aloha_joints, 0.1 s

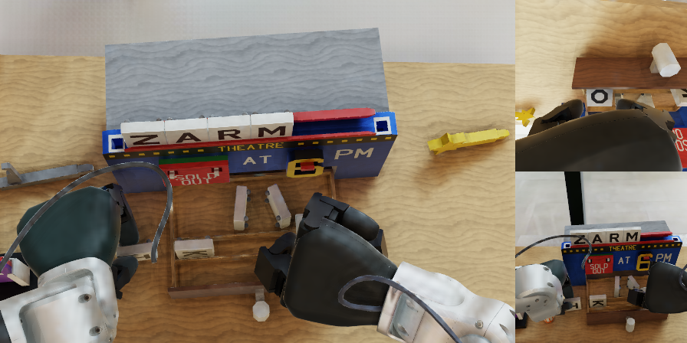R joints -26 -39 18 -8 -91 -44 -11, 317 -64 127, 52 5 -85, -9 100 1, 39, tips -28 54 126, -28 101 124, -58 39 54. L joints -73 55 -80 -17 -71 69 54, 308 118 110, 1 -29 -96, 100 8 -1, 10, tips 12 72 123, 10 84 121, 46 35 50. Camera 144 -8 880, 31 0 -95, 2 -100 0
[-1.274, 0.956, -1.398, -0.302, -1.242, 1.210, 0.944, 0.11, 0.012, 0.072, 0.123, 0.010, 0.084, 0.121, 0.046, 0.035, 0.050, -0.459, -0.674, 0.321, -0.144, -1.581, -0.761, -0.192, 0.40, -0.028, 0.054, 0.126, -0.028, 0.101, 0.124, -0.058, 0.039, 0.054]

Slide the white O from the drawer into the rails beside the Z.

[-1.271, 0.954, -1.389, -0.300, -1.253, 1.216, 0.960, 0.00, 0.012, 0.072, 0.123, 0.010, 0.085, 0.121, 0.046, 0.035, 0.050, -0.479, -0.634, 0.375, -0.021, -1.701, -0.704, -0.309, 0.47, -0.028, 0.055, 0.126, -0.028, 0.100, 0.124, -0.058, 0.039, 0.054]
